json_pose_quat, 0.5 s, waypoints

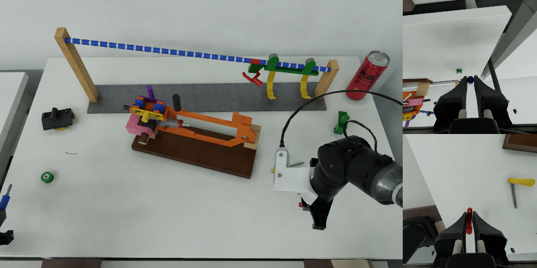R 192 -231 61, -3 -4 -100, 99 -15 -3, 10. L 154 439 76, 70 2 -72, 5 100 8, 13. Camera -4 -7 705, 50 2 -87, 1 -100 -1
{"right": {"position": [0.192, -0.231, 0.061], "rotation": [0.004, 0.759, 0.651, -0.025], "gripper": 0.010}, "left": {"position": [0.154, 0.439, 0.076], "rotation": [0.374, 0.036, 0.926, 0.026], "gripper": 0.013}}

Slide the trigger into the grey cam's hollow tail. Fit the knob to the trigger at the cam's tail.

{"right": {"position": [0.224, -0.239, 0.069], "rotation": [0.000, 0.956, 0.292, -0.014], "gripper": 0.000}, "left": {"position": [0.197, 0.398, 0.082], "rotation": [0.298, 0.375, 0.870, 0.115], "gripper": 0.000}}
